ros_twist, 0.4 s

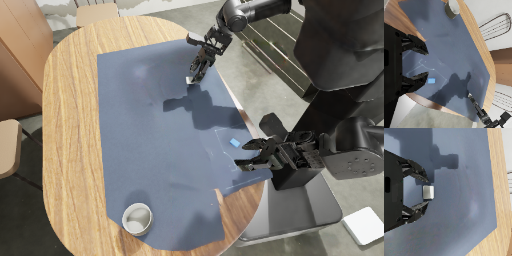R 250 -404 21, 49 -3 -87, -6 -100 0, 67. L 166 79 91, 48 -44 -76, -68 -73 -1, 58. Camera 390 397 749, -10 -57 -82, -99 17 1

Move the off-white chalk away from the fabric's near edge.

right_twist: {linear: {x: 0.001, y: -0.003, z: 0.001}, angular: {x: -0.01, y: 0.00, z: 0.01}}
right_gripper: {position: 0.067}
left_twist: {linear: {x: -0.046, y: -0.117, z: -0.057}, angular: {x: 0.08, y: 0.10, z: -0.24}}
left_gripper: {position: 0.049}
